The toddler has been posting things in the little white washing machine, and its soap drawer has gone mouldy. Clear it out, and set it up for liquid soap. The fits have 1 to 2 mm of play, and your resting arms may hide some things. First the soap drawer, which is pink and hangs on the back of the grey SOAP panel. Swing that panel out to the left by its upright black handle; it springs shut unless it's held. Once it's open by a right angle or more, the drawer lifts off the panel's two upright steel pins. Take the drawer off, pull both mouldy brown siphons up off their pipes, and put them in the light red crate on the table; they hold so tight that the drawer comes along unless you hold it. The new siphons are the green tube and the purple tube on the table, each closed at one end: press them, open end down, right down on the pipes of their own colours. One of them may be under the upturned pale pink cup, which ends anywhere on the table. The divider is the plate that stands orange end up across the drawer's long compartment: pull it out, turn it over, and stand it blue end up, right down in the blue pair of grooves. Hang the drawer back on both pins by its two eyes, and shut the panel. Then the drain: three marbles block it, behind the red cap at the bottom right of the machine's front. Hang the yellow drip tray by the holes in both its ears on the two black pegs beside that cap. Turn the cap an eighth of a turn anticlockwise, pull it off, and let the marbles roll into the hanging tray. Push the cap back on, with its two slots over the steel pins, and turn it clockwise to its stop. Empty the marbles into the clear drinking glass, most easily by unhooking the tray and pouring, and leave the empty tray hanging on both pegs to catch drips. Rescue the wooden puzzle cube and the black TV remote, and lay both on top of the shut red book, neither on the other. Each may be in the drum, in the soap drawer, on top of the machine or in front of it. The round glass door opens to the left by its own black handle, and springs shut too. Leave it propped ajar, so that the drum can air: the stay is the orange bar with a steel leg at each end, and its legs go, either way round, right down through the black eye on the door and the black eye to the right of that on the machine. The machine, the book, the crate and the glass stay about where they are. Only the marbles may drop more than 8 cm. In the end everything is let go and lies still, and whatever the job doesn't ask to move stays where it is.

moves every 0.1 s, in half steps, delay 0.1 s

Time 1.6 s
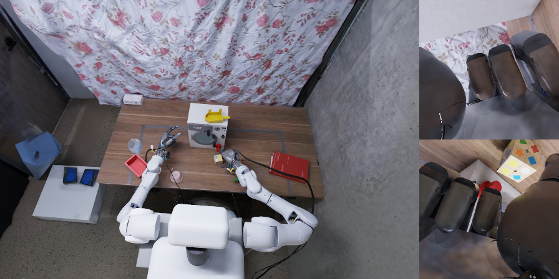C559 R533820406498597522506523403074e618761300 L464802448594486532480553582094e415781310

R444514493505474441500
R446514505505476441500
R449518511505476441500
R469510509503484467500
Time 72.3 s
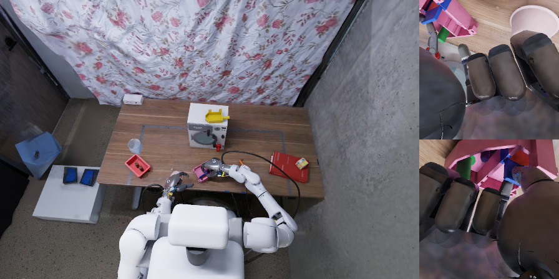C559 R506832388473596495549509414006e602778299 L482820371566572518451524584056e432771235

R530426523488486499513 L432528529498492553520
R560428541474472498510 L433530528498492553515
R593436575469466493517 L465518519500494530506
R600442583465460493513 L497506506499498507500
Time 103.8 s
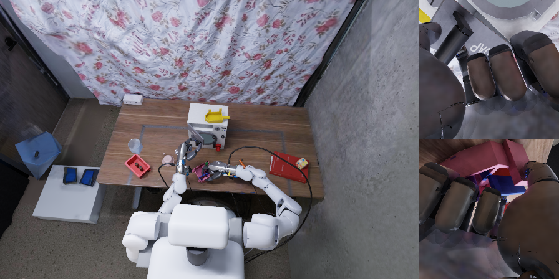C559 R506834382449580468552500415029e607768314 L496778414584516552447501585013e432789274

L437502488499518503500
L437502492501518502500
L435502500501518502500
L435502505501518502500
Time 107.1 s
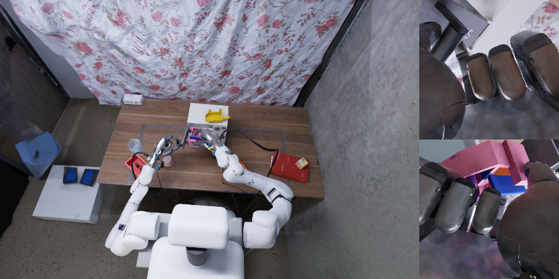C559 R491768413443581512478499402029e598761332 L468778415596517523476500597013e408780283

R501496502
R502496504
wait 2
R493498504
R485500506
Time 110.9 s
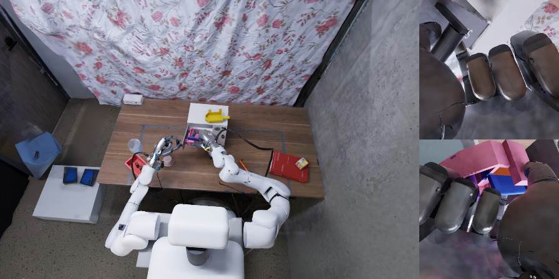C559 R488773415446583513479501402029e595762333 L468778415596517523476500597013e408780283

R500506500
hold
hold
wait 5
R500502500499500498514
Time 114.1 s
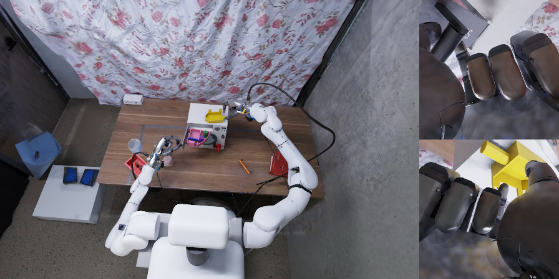C559 R534751445471596497509500400032e613728338 L469778415595517524475500597013e409780283

R519560535499502498500 L544500481499486498500
R505564518 L553502481497484499500
R491552505 L561502484499482498500
R492544502 L564500489499482498500
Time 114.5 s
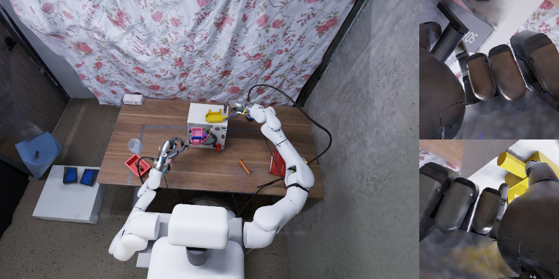C559 R536760450471596498509500400032e611730340 L477778412592518535465499594013e414783277

R496524500 L565500495499482498500
R500510500 L565498500501482497500
R503502501501502502477 L565498507501482497500
R501502502503502501477 L565496511499482498500
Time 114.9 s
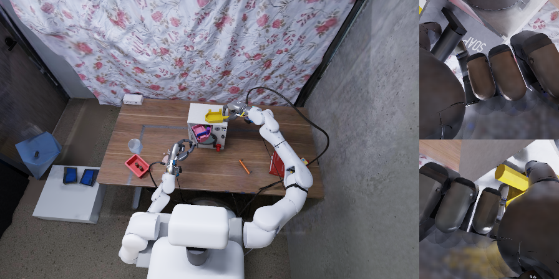C559 R535764450471596497509500400023e610732340 L489779412586518548452499588013e425787273

L562494519499482498500
L559494523501482497500
L557496531501482497500
L556498534499482498500
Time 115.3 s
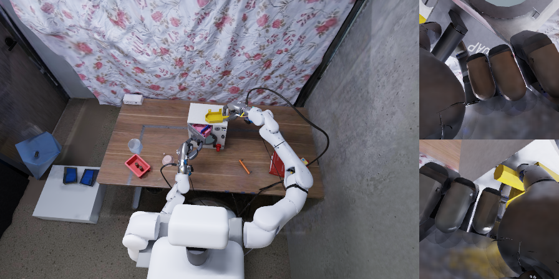C559 R535764450471596498509501400014e610732339 L498778416580518558441499581013e437790275

L550496539499482498500
L547496543499482498500
L539496545500482500500
L535496545502482499500
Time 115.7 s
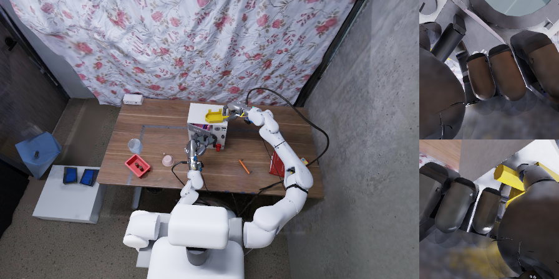C559 R535764450471596498509501400014e610732339 L508779425569518570429500571013e452791283

L524496537502486499500
L518496529499490498500
L507496514500494500511
L504496503500498500511
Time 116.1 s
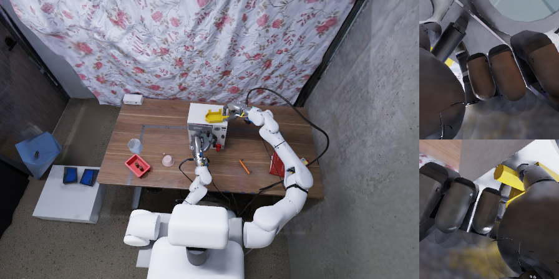C559 R535764450471596499509501400014e610732339 L511778432563517576423500564013e461790290

L499500498500500500516
L498500496500500500513
L487494480500500500506
L474492464
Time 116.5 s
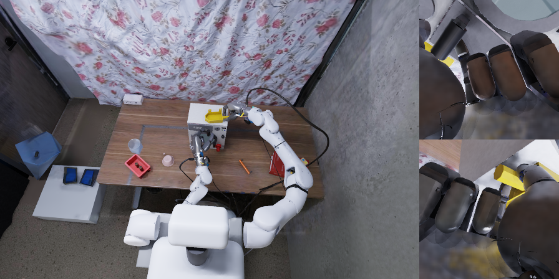C559 R535764451471596499509501400014e610732339 L511777432562517576423500563031e461790289

L462492441
L456492428
L473498453
L491502482
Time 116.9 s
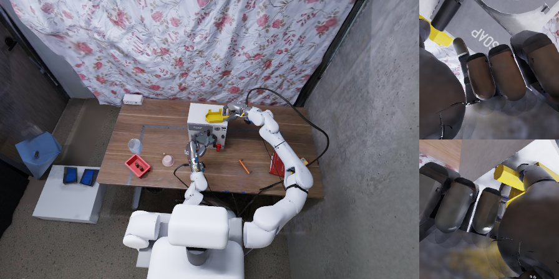C559 R535764451471596499509501400014e610732339 L504775421563517576423500563031e456790280

hold
hold
hold
hold
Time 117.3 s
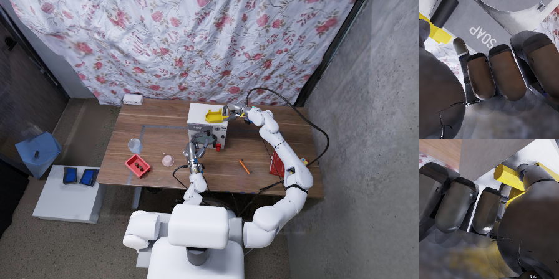C559 R535765451471596499509501400014e610732339 L504775420562517576423500563031e455790278

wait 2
R501486497
R500474496
R499464494
R494454497
R493464499
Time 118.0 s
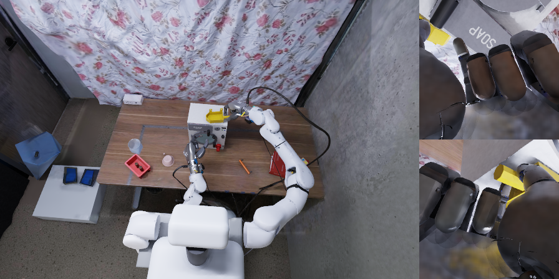C559 R536763450472596498508500400014e611731339 L504775420562517576423500563031e455790277

R493478499
R495490498
R495490498
R495490498
R493490499
R496492500
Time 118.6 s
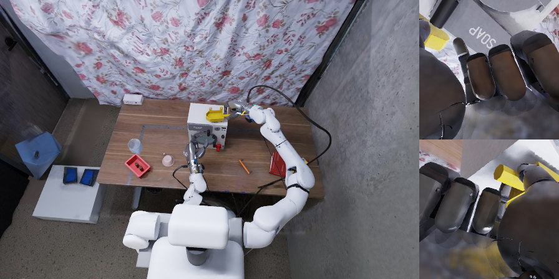C559 R536759450471596498508501400014e611730339 L504775420562517576423500563031e455790277

R497494499
R497496499
hold
hold
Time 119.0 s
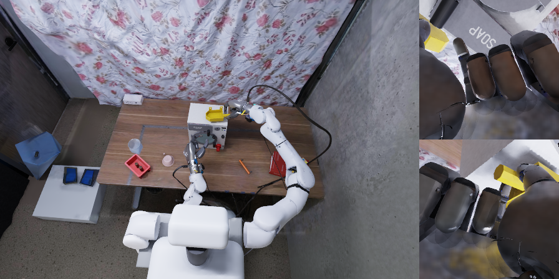C559 R536758450471596498508501400014e612730338 L504775420562517576423500563031e455790277

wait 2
R520500456
R541498411500504500490
R558506395499506498490
R553510394499504498490
R546526406500504500490
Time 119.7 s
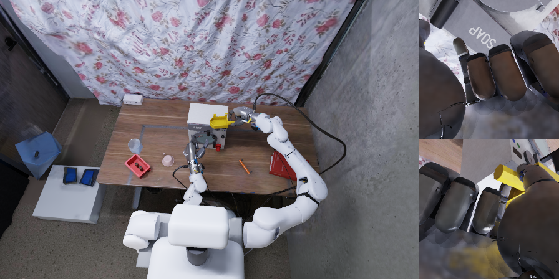C559 R543757433470595499506501400014e622729325 L504775420562517576423500563031e455790277

R541540418500506500490
R529568431
R522584443498504496490
R513608460497504499490
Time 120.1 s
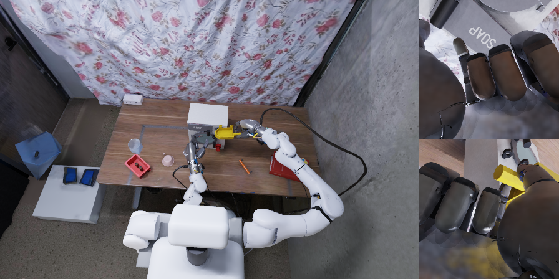C559 R550765419470595502503503400014e630725307 L504775420562517576423500563031e455790277

R507624469496504500490e501532472
R501636472496506500490e495548482
R499634476496506502490
R501636477496504500490
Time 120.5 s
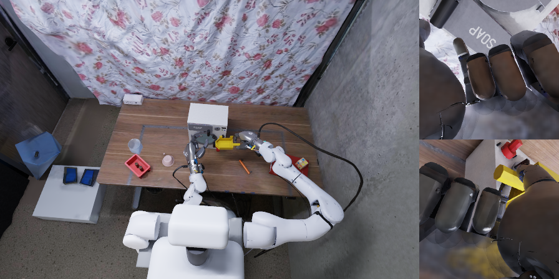C559 R551786414470595503500503400014e631730302 L504775420562517576423500563031e455790277

R502636478496504500490
R500634478496506500490
R499634476496506500490
R500586482e486548491 Le497500504
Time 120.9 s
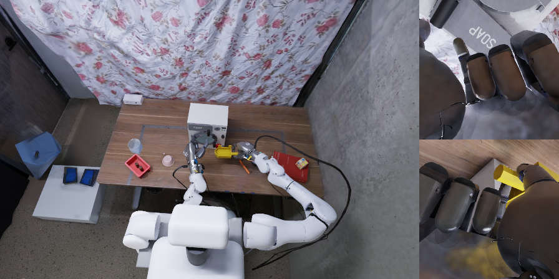C559 R551811411470595504497503400014e629740301 L504775420562517576423500563031e455790277

R485580483496504502490e480556492 L511536492485510483500
R468588490 L521572484470522468500
R454598490496504502490 L523588479464526465500
R449590497496506500490 L519586481464526465500
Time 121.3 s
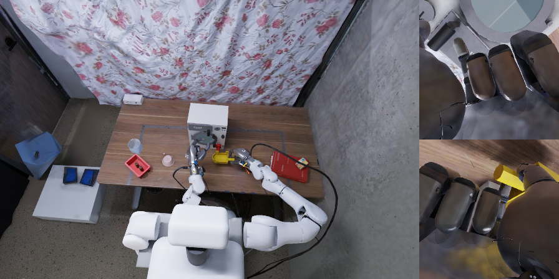C559 R546827409470595504495503400014e624751301 L508785418573518566432520570031e454790274

R469552532 L518584482465526464500
R489524557 L516584483465526464500
R510506567 L516588483464526465500
R510500558 L515590485464526465500
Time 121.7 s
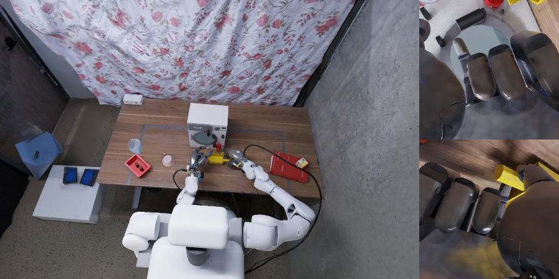C559 R541837416469595503493501400014e617760306 L513802413589510545457554572031e453789271

R507502530 L503554494479512482500
R504502512 L493516504494500497500
R502504499 L497496504
R501506497 L499496503
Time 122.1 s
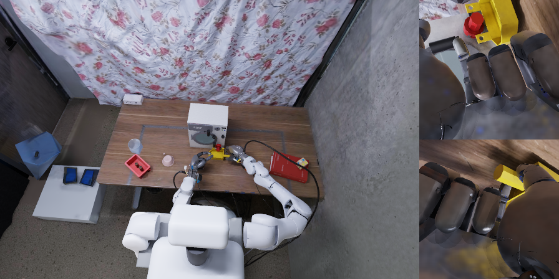C559 R542836422469595504492502400014e615761310 L515812411593505536470568567031e452789272

R501506497 L499498503
R501506497
hold
hold
hold
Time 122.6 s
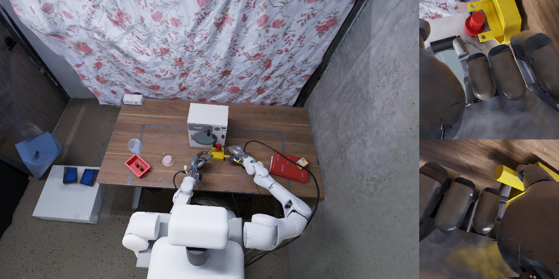C559 R542837422470595504492502400014e615761310 L515812412593505536470568567031e452789272

hold
R499494503497500499490
R497488504494500497490
R497484511
R495484516
R498492510
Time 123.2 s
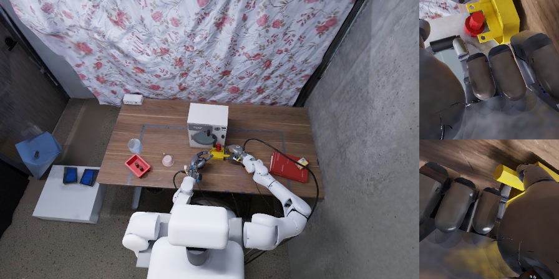C559 R541836422471596501493499400014e614761312 L514812412593505536470568567031e452789272

R502498504
R500500504
R501500506
R500498509
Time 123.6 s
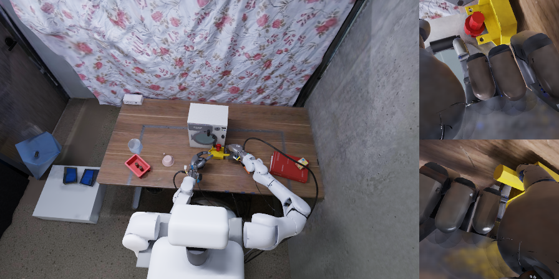C559 R541835423471596501492499400014e614761313 L514812412593505536470568567031e452789272

R500498509
R500498509
R500498509
R501498506
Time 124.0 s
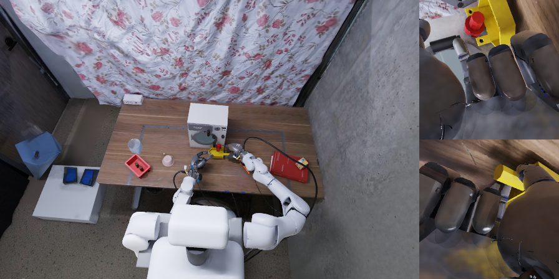C559 R541835425471596501492499400014e613761314 L514812412593505536470568567031e452789272

R500498504
hold
hold
hold
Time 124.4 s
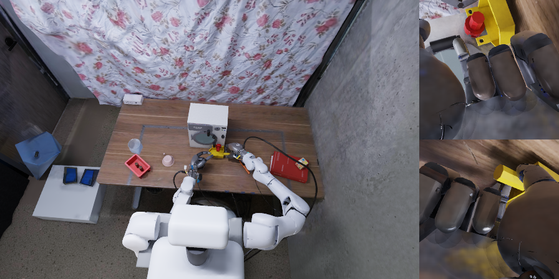C559 R542835425471596501492499400014e613761314 L514812412593505536470568567031e452789272

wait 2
R500500504
R501502511
R500504513503500501490
R500504513
R501504506
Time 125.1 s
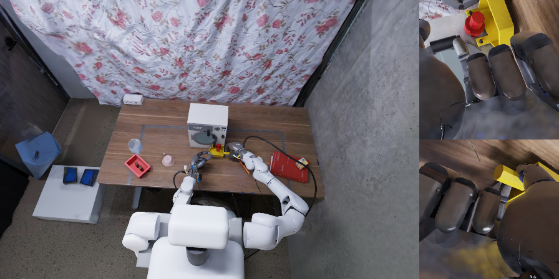C559 R542836427471596502492499400014e612761315 L514812412593505536470568567031e452789272

R500502500
hold
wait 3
R500500500502500499514 L491504518482504487500
R500500500502500499506 L482510534461508473500
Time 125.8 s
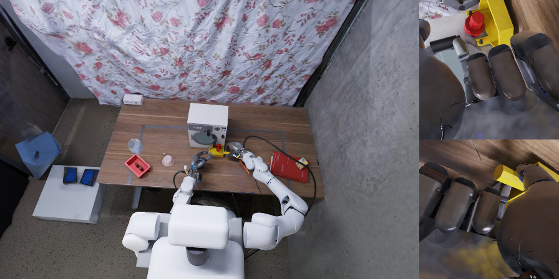C559 R542836428471596502492500400014e612761315 L514812412593505536470568567031e452789272

R499500498500500500516 L471500549457508469500
R502502499498500501513 L469496552459506469500
R506486499498500501507 L469498552457506470500
R513468500 L469502552457506469500
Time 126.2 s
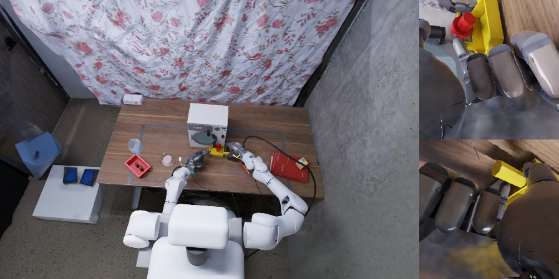C559 R541836428471596502493500400027e612761315 L511816419595494530493592539031e455790287

R516448496504498495500 L468502555457506469500
R513440491510494493500 L470502554457506469500e481480623
R497462463524482481500 L478496536475502482500e476486576
R483490437536472470500 L483496520494500497500
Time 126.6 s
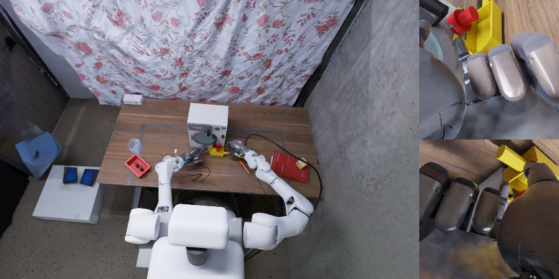C559 R544828426473596504495503400028e616757313 L508817427594482528515598511031e455788307

R469512428537468467500 L495502503
R469516437537468467500 L499504498
R473512462538468469500
R475512474538468469500
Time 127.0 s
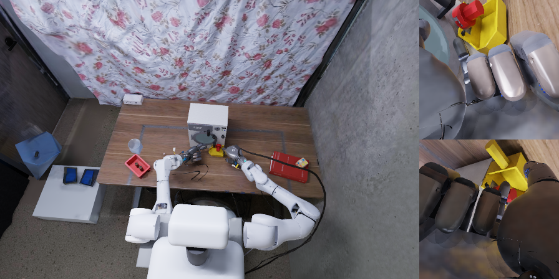C559 R540825417493595530520531407028e621755306 L505817430594482529516598508031e453787311

R477512483539470466500 Le480502497
R480512483539470466500 Le478502496
R479512486537470467505 L497504499
R482512487537470467505
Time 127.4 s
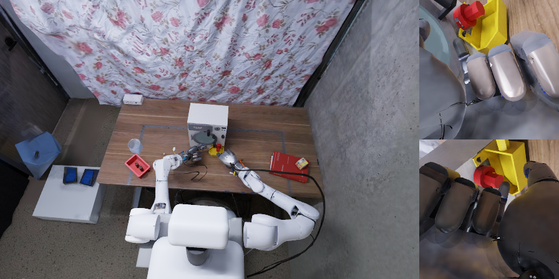C559 R535826414506582558550548428028e621756304 L505816430594482528517598508031e451787311

R482510491539470466500
R482508496539470466500
R483508511540470468500 Le480502497
R484506526540470468500 Le478502496
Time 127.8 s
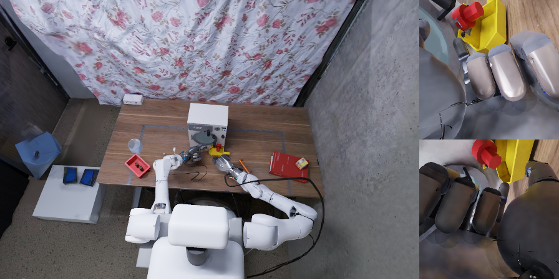C559 R530827412507556583579548461031e619758305 L506816429594482528517598508031e450788311

R488506547539472466500 L497504499
R489504560541470467500
R495500543524484481500
R506502520506498495500
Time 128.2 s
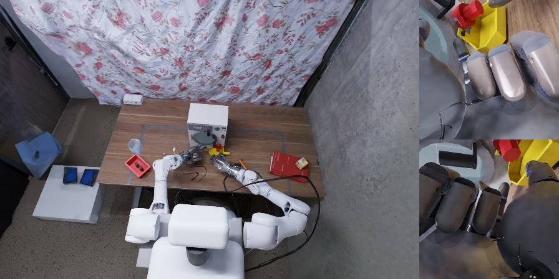C559 R527828419497530595593535491031e614761311 L505817429594482528516598508031e448788311

R502500504
hold
hold
hold
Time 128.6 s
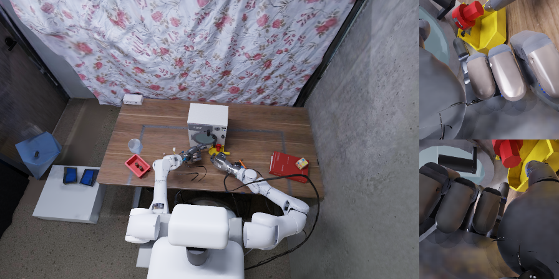C559 R527828421497529596594534492031e614761312 L505816429594482528517598508031e448788311

R500500518
R502498535
R502496539
R504494538
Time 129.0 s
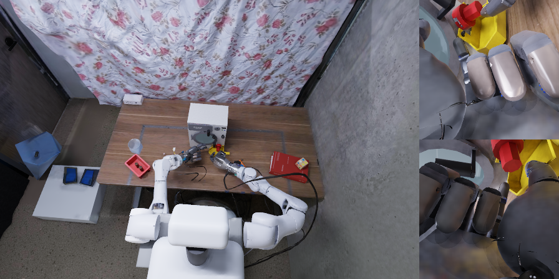C559 R527829424497529596594534493031e612762314 L505816429594482529517598508031e448788311

R504496529
R504496525
R504498516
R502498508
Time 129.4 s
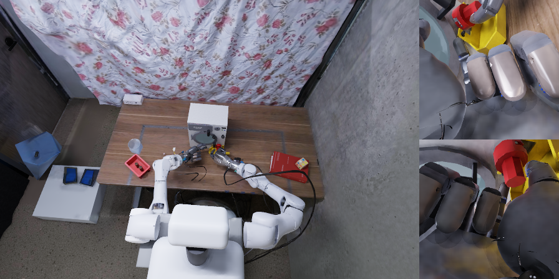C559 R527828429497529596594534493031e610762317 L505816429594482529517598508031e448788311

R502498504500500500476
R501498502500500500476
R501498502500500500492
R501498502500500500493
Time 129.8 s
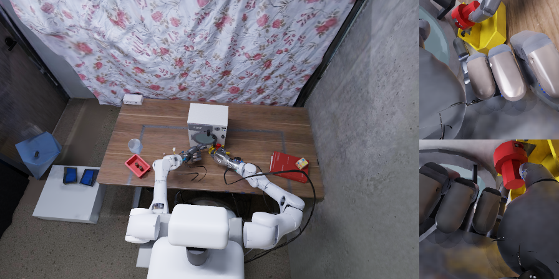C559 R528828430497529596594534493020e610762317 L505816429594482529517598508031e448788311

R501498502500500500493
R501498502498500479490
R500496500497502459490
R498492501497500452490
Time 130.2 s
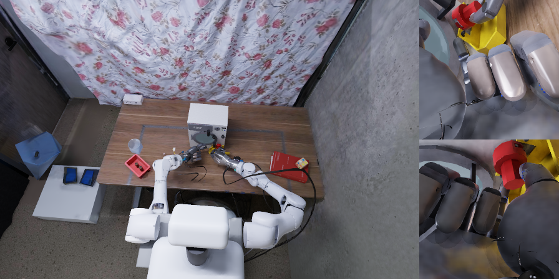C559 R528828430499530595596529492020e611761317 L505816429594482529517598508031e448788311

R496490502497498452490
R496490502497498452490
R494488501497498452490
R492490502498498454490
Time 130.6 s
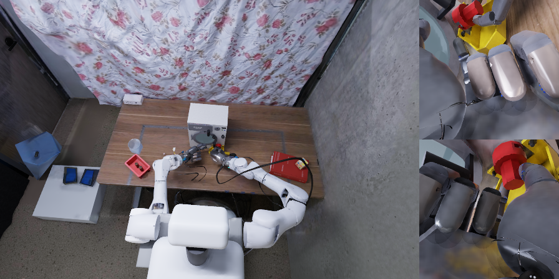C559 R528828430512531594599489491019e611753325 L505816429594482529517598508031e448788311

R492490502498498458490
R492490502499498460490
R492492502499498460490
R492492502499498476490
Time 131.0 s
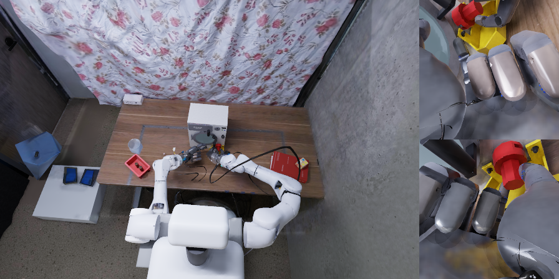C559 R528828430520529594592462492019e606751334 L505816429594482529517598508031e448788311

R493492504501498493490
R495496503
R495496503
R495496503
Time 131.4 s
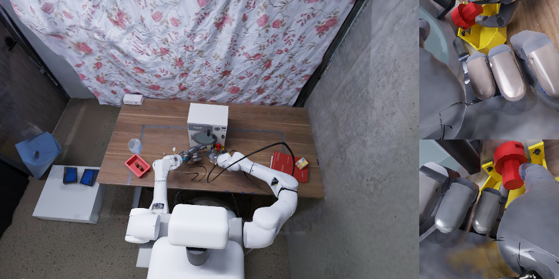C559 R528828429523527593587452493019e602750338 L505816429594482529517598508031e448788311

R495496503
R495496503
R495496503
R495496503
R495496503
R496496502
R496496502
R495496503
R495498496
R495498487
R496500479498500501490
R497500477
R499498471491500500490
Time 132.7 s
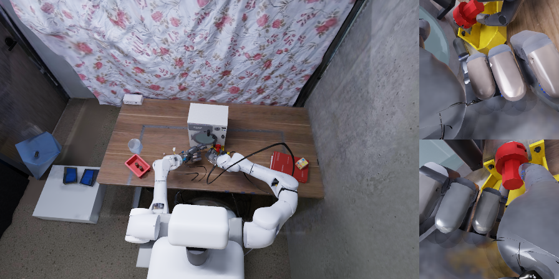C559 R528827428523527594587452493019e602750337 L505816429594482529517598508031e448788311

R499498467485500501490
R503494471485500501490
R507492474484500499490
R508496485490500498490
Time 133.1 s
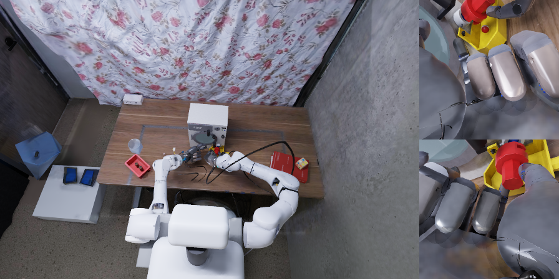C559 R526826421522536591588453498019e603749338 L505816429594482529517598508031e448788311

R507496496
R505502497
R507504496
R507506496
